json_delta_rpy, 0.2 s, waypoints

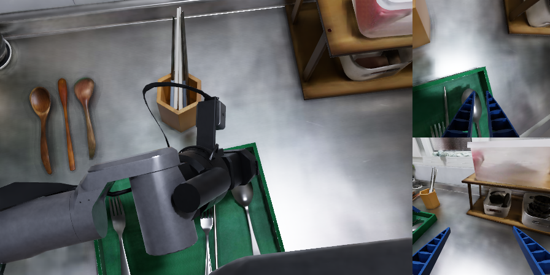R 246 -409 204, 90 37 -25, 38 -93 -1, 101. L 336 -55 86, 37 -45 -82, -14 -89 43, 17. Camera 140 28 841, 31 -4 -95, -12 -99 0

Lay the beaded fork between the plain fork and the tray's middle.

{"left": {"position": {"x": -63.2, "y": 11.3, "z": -18.8}, "rotation": {"roll": 9.0, "pitch": 11.0, "yaw": -0.7}, "grip": 0.16}}
